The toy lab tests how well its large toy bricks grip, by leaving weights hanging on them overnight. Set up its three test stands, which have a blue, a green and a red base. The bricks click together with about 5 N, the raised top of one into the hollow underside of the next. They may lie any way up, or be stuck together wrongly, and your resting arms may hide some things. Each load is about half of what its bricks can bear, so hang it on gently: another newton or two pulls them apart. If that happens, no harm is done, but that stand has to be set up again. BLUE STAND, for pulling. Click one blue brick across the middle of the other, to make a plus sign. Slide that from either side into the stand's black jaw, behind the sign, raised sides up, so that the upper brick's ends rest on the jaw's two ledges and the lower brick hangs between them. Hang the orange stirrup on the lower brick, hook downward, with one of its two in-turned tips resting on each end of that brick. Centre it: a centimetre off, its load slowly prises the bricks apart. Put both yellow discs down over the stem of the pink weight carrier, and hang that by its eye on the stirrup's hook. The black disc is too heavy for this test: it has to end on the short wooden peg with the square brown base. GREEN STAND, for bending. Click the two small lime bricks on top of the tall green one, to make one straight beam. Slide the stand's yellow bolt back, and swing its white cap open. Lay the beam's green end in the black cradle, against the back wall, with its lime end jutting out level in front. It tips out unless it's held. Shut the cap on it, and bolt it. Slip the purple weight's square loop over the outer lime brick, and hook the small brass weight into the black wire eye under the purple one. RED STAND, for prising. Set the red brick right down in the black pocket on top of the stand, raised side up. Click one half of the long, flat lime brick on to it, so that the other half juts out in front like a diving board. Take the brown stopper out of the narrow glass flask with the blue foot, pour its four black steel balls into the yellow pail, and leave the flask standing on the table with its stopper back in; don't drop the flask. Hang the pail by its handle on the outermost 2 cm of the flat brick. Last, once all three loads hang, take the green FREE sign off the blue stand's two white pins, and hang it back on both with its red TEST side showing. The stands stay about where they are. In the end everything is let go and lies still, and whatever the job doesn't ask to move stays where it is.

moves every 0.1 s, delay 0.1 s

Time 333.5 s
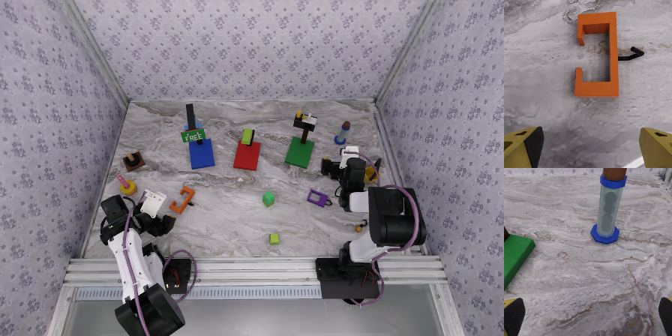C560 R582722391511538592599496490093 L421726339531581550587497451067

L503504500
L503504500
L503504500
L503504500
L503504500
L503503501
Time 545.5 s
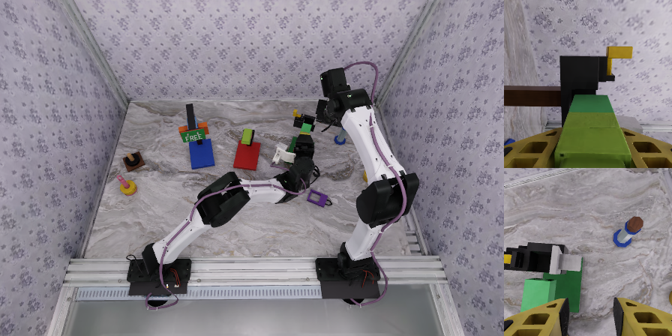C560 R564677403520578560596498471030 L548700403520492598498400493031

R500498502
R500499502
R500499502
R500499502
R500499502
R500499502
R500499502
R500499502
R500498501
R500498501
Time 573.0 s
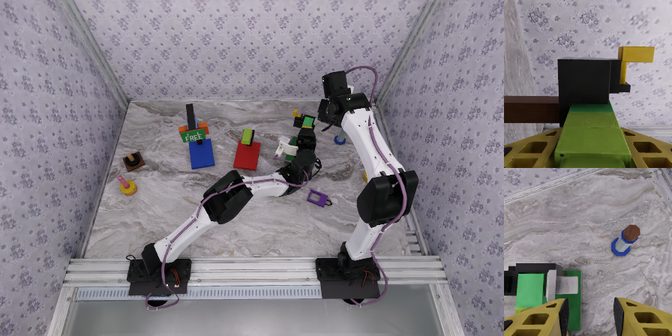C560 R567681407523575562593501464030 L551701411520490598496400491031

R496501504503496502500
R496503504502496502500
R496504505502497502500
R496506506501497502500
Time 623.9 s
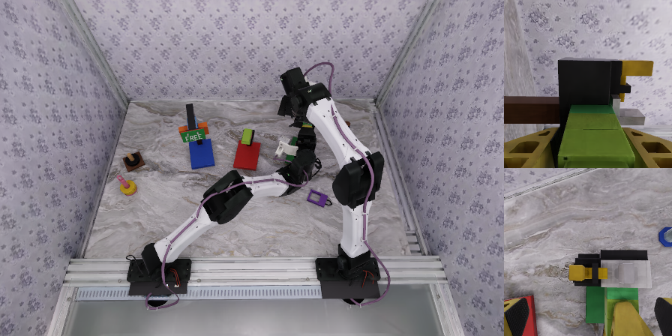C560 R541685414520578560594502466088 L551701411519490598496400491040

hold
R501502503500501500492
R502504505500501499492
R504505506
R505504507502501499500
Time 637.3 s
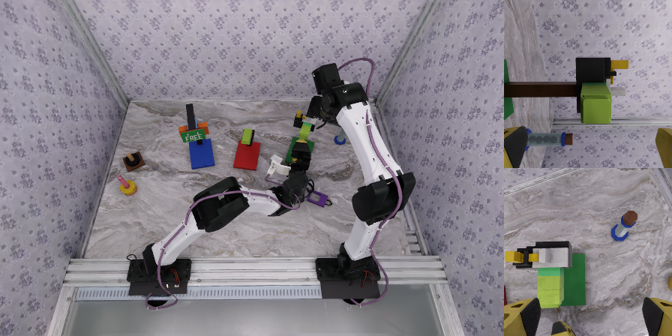C560 R563672399524578557593498463071 L543703392520492598499400492090

R521488474505492504500 L500496500501500497500
R519486474506492504500 L500496500501500497500
R518488474507492503500 L500496500501500497500
R516491475507492503500 L500496500501500497500
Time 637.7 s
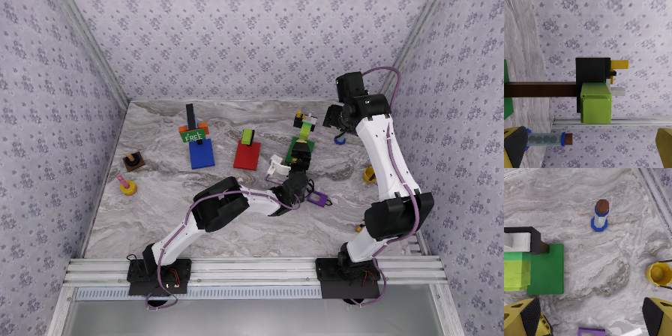C560 R574672388524579556593498463071 L543703392520492598499400492090

R515494473507492503500 L500496500501500497500
R514495473507492502500 L500496500
R512497473507491502500 L500498500
R509500472508491502500
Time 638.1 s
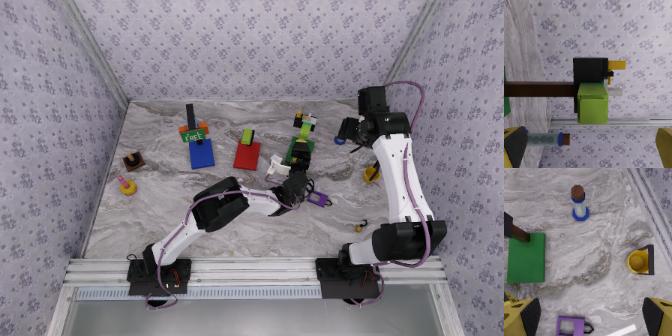C560 R583673377523579556593498463071 L543702392520491598498400491090

R508503472508491502500
R506504473509491501500
R505505474509491501500
R503509475509490500500
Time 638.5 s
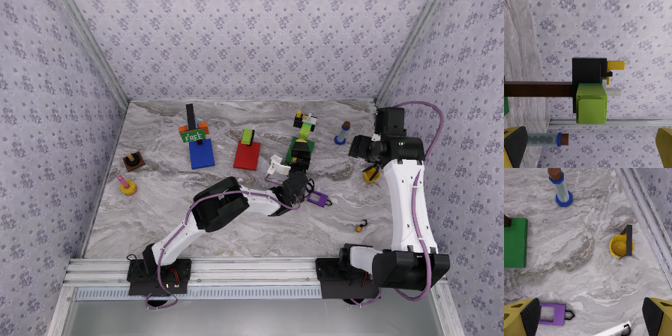C560 R589677364524579557593498464071 L543702392519491598497400491090

R502510476509490500500
R501515479508492499500
R502518482508493499500
R503522483507495498500
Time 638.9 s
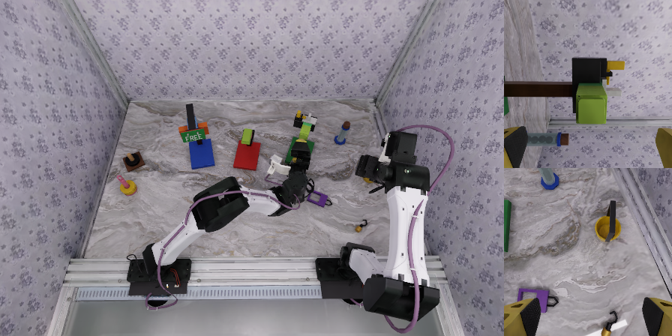C560 R593684354524578557593498464071 L543702392519491598497400491090

R501514490507495499500
R497503501508493499500
R494495510508492499500
R493494512508493500500
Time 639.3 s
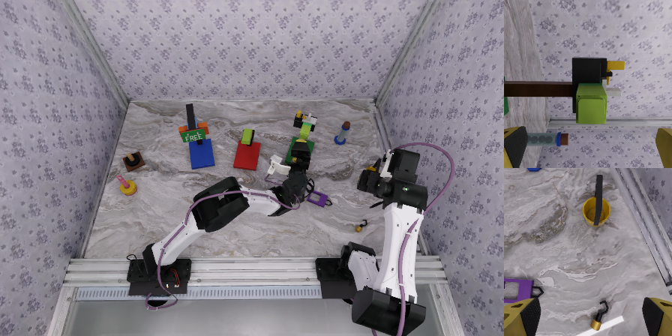C560 R595690347526578556593496463071 L543702392519490598497400491090

R493494511508494500500
R493495510507494501500 L496503506499499502460
R493495510507494501500 L491507512498497504460
R493495510507494501500 L485493512497497507474
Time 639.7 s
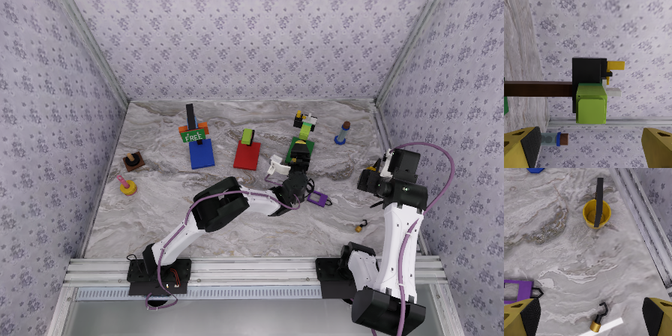C560 R595690347526578557593496463071 L543702392519490598497400491051

R493495510507494501500 L481480510496496511493
R493495510507494501500 L475467510496496513500
R493495510507494500500 L478472509497496511500
R493495510507494500500 L476478507496496514500
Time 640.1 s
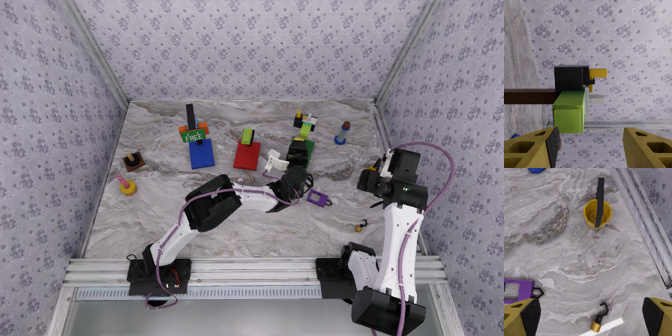C560 R595690347526578557593496463071 L539690393518491598498400491044

R493495510507494500500 L475488506494496518500
R494495510507494500500 L470489505493496521500
R494495510507494500500 L474492506494496518500
R494495508507495501500 L472488504495496517500
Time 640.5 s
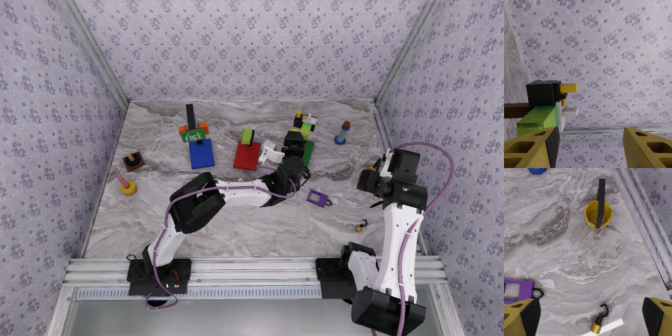C560 R595690348525578557593496464071 L534682393517495598505400494044

R494495508506495501500 L470489502494496518500
R494495507506496501500 L465488501494496520500
R495495507505496500500 L470492502495496517500
R495495507505496500500 L468491501495496517500
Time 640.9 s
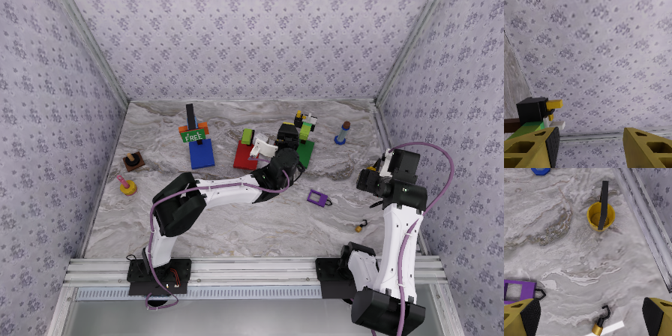C560 R595690348525577558594497465071 L526673391515497599513401495044

R496495506505496500500 L466494499494496519500
R496495506505497500500 L461494497493496521500
R496495506505496500500 L468496500494496518500
R495495507505496500500 L466496498494496517500
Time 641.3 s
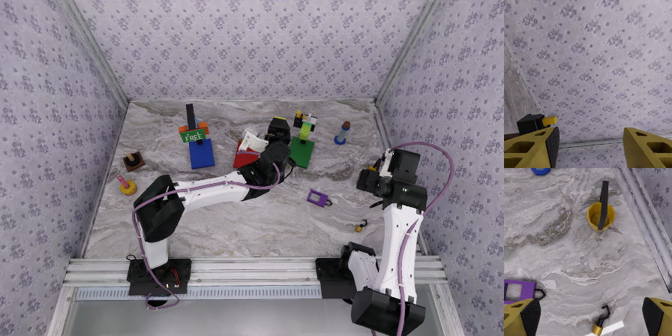C560 R595690348525577558594497465071 L516664389513500599522402498044

R496495506505497500500 L464499496493496519500
R495495507505497500500 L458499494492496520500
R496495506505497500500 L465500497494496517500
R496495506505497500500 L464500495494496517500
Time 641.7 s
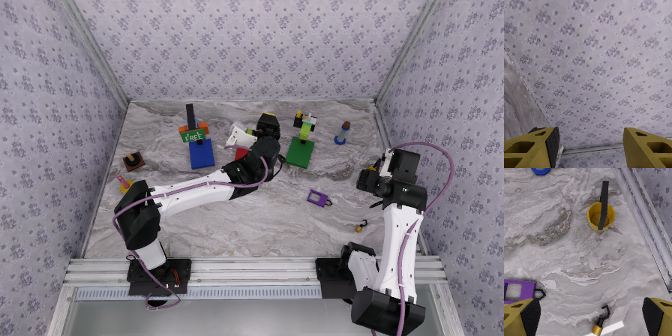C560 R595690348525577558594497465071 L507657386511504599529404500044

R496495506505497500500 L463505493493496519500
R496495506505497500500 L457506491492496521500
R496495506505497500500 L464506494493496518500
R496496506505497501500 L463505493493496517500
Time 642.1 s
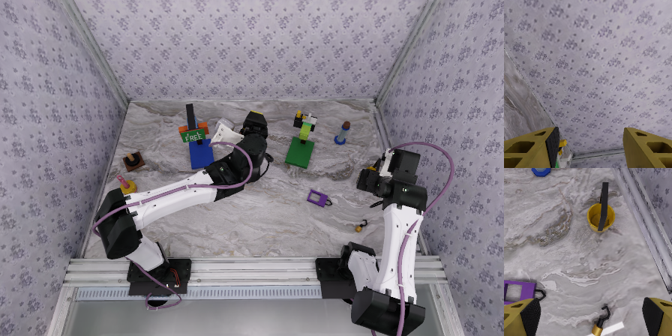C560 R595689349525576560594497465071 L496652383509507599536407503044

R496498504504497501500 L462508491493496518500
R497499503502498501500 L456509488492496520500
R498499502 L464509492493496518500
R499499502 L463509491493496518500
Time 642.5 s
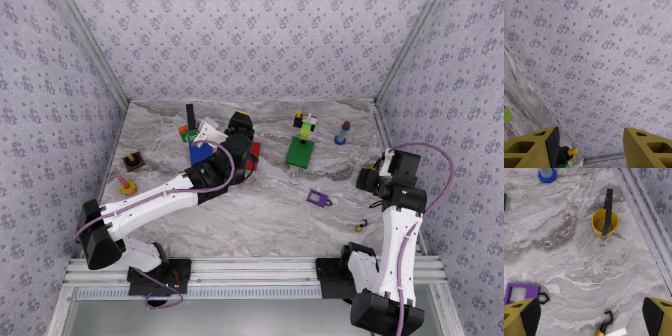C560 R594689349523575562594498466071 L486649378507510599543410506044

R499499502 L462513489492496519500
R499499502 L456515486491496520500
R499499502 L464513490493497517500
R499499502 L463513489493496517500
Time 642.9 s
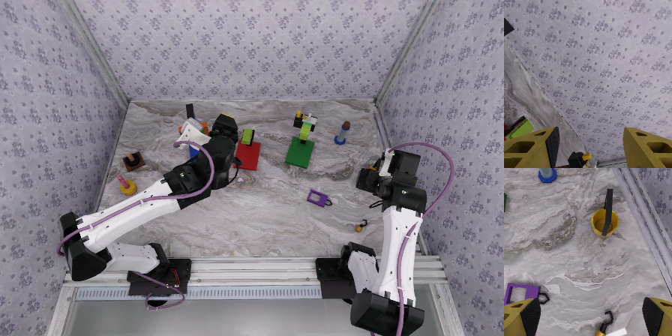C560 R594689349523575562594498466071 L477647374505512599549413508044

R499499502 L463517487492496519500
L458519484491496520500
L465517488492496518500
L464517487492496518500
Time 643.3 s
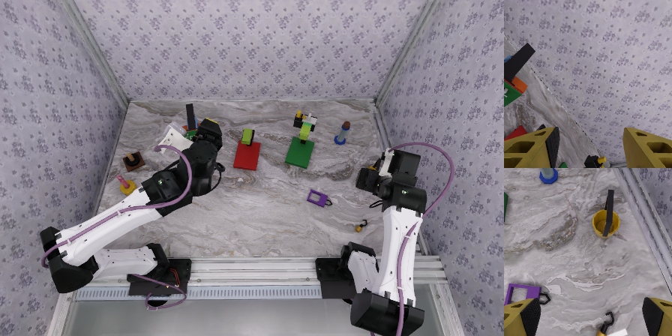C560 R594689350523575562594499467071 L466646369503515599555417511044

L463520486491496519500
L458523482490496520500
L465519487492497518500
L465520486492497518500
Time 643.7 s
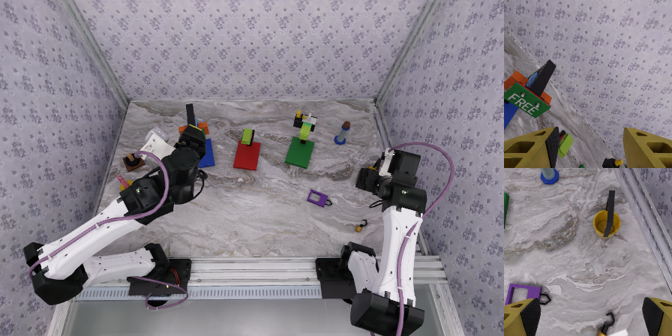C560 R594689350523575563594499467071 L454647362500518598561422514044

L464524485491496519500
L465526484490497519500
L465529483489499519500
L467533483487501520500
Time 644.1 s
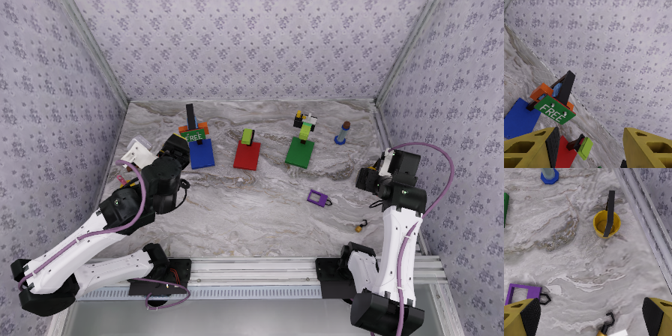C560 R594689350523575563594499467071 L443649357497521598566427517044

L467541486485501522500
L468544488483501523500
L473547492483500523500
L478545495482501521500
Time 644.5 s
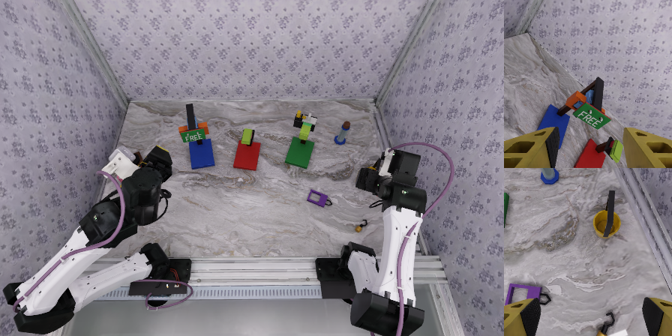C560 R594689350523575563594499467071 L431656351491527596573437525044

L485542502484502519500
L488537506486502515500
L489538509486503514500
L491537512486504513500
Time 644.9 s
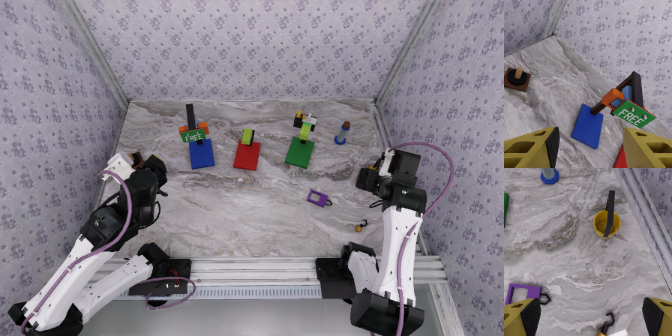C560 R594689350523575563594499467071 L424666351484537591580451534044

L491539516485504512500
L493541519484505511500
L497536519485506509500
L494538519486506508500
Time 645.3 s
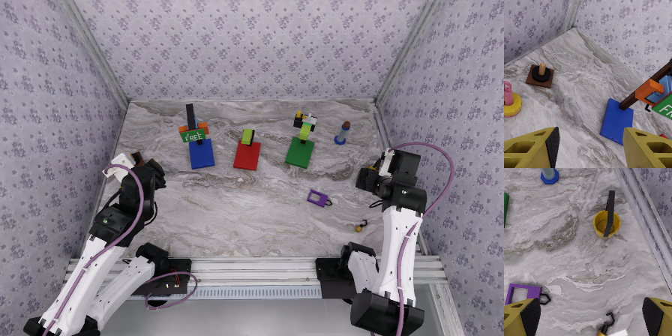C560 R594689350523575563594499467071 L418677354478547585584464541044

L489538518487506507500
L489531514490505506500
L488530514490506505500
L485532514490507505500
